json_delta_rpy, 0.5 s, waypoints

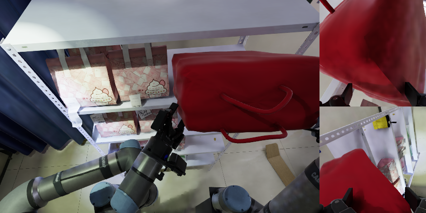R 165 -398 1677, 59 39 -71, -81 26 -53, 88. L 183 -43 1651, 85 -51 17, -4 -37 -93, 88. Camera -114 -5 2126, 55 5 -83, 3 -100 -4

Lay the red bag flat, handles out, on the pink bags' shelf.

{"right": {"position": {"x": 1.9, "y": 2.3, "z": -2.1}, "rotation": {"roll": 0.2, "pitch": -1.8, "yaw": 0.5}}, "left": {"position": {"x": 3.0, "y": -3.8, "z": -5.6}, "rotation": {"roll": 0.3, "pitch": -0.7, "yaw": -0.2}}}
